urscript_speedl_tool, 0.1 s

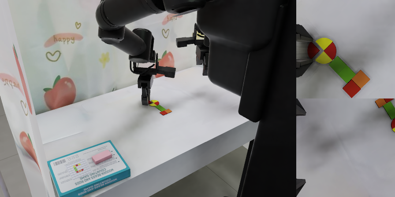R 244 562 1162, 0 100 0, -9 0 100, 106. L -11 659 1079, 1 100 0, -18 0 -98, 33. Camera 674, 0 52 86, 100 0 0

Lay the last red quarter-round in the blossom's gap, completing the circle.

speedl(in_tool([0.000, 0.000, 0.000, 0.00, 0.00, 0.00]), a=5) # right
rq_move(2) # right
speedl(in_tool([0.010, -0.003, -0.002, 0.00, 0.00, 0.00]), a=5) # left
rq_move(185) # left
